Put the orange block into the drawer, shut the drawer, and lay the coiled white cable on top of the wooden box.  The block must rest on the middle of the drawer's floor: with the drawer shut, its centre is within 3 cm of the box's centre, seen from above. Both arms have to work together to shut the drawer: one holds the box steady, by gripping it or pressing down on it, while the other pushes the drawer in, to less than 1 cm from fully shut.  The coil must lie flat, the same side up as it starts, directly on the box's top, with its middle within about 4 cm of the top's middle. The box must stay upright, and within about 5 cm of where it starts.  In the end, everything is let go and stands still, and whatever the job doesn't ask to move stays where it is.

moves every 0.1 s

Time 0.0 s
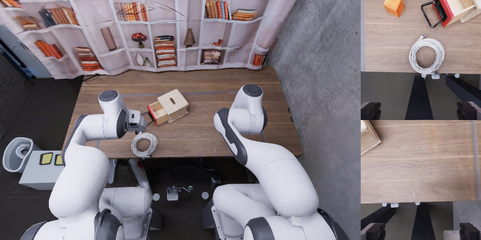C560 R562716364498600504600502499079e563634246 L434722358502600496600498504079e438632247

L496506510500502500500
L492512519500504500500
L485524537500506500500
L481530547501508500500
L479532553501509500500
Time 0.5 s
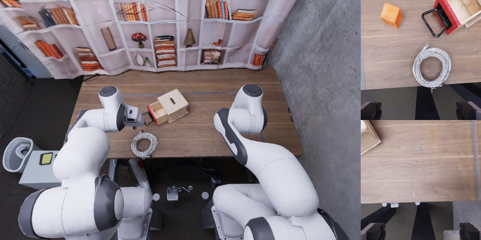C560 R562716364498600504600502499079e563634246 L427732372502600497600498494078e436628266

L479531552501510500500
L480529552501510501500
L480531551501509500500
L481532551501509500500
L480531552501509500500
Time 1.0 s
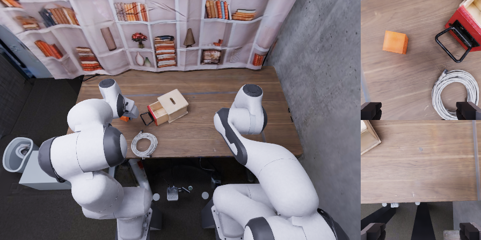C560 R562716364498600504600502499079e563634246 L416748398501600498597499476078e433631301

L480531552501509500500
L480531552501509500500
L482528545501508500500
L486523539500507500500
L491515527500505499500
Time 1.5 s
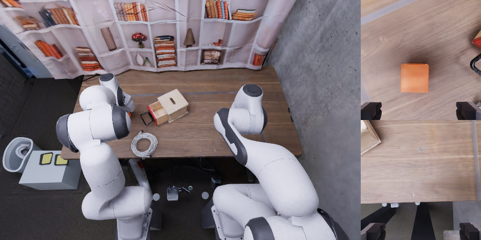C560 R562716364498600504600502499079e563634246 L406762420500600500593500462078e430642325

L493510519500503499500
L497504508
L500501503
hold
hold
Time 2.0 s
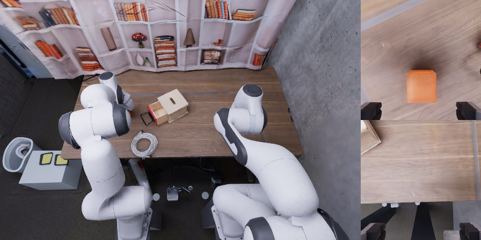C560 R562716364498600504600502499079e563634246 L405764423500600500592500461078e429646329

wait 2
L501511500
L502522500
L502537500
L502543501
L501532502
